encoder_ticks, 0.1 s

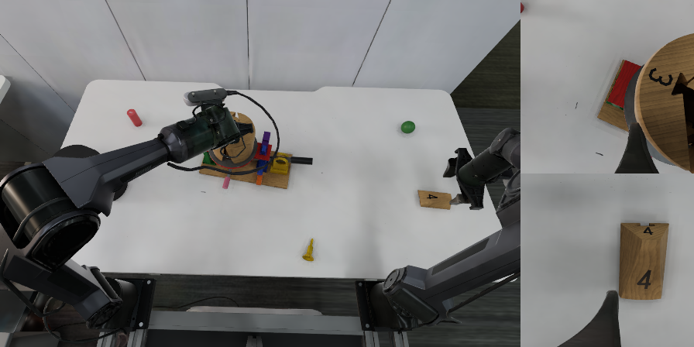R joints -39 108 -68 -6 48 60, 275 -546 100, 2 -10 -100, -100 8 -3, 75. L joints -44 104 -77 35 56 -74, 366 104 211, 50 18 -85, 25 -97 -5, 48. Camera -12 3 765, 44 -2 -90, 0 -100 2
1607,3282,1270,1980,2596,2730,75,1551,3229,1176,2450,2683,1202,48

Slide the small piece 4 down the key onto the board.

1594,3306,1249,1977,2599,2719,75,1551,3229,1176,2450,2683,1202,48
